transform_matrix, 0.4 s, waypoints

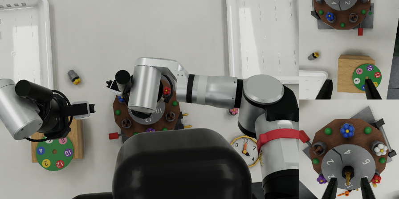R 319 7 147, 0 1 -100, 91 -42 -1, 37. L 275 236 235, 1 -21 -98, -100 -9 1, 49. Camera 134 10 1181, 18 -1 -98, -7 -100 0
right matrix: 0.424 0.906 -0.002 0.319 0.906 -0.424 0.009 0.007 0.007 -0.005 -1.000 0.147; gripper: 0.037
left matrix: 0.086 -0.996 0.013 0.275 -0.974 -0.087 -0.211 0.236 0.212 0.005 -0.977 0.235; gripper: 0.049

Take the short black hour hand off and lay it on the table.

right matrix: 0.425 0.905 -0.005 0.317 0.905 -0.425 0.004 0.006 0.001 -0.007 -1.000 0.119; gripper: 0.033
left matrix: 0.092 -0.996 0.016 0.275 -0.973 -0.094 -0.209 0.236 0.209 0.004 -0.978 0.234; gripper: 0.050
